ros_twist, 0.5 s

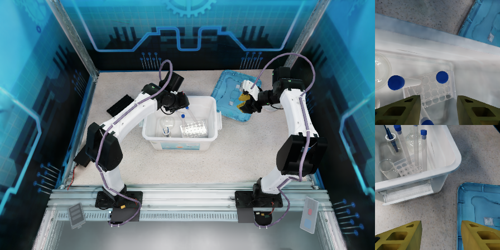R 355 -222 241, 28 71 -65, 95 -31 7, 33. L 376 33 199, 42 -33 -84, 12 -90 41, 30. Camera -165 2 959, 50 0 -87, 0 -100 0

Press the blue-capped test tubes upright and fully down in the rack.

right_twist: {linear: {x: 0.004, y: -0.001, z: 0.000}, angular: {x: 0.01, y: 0.01, z: -0.02}}
right_gripper: {position: 0.033}
left_twist: {linear: {x: -0.004, y: -0.002, z: -0.022}, angular: {x: 0.04, y: 0.03, z: -0.02}}
left_gripper: {position: 0.030}
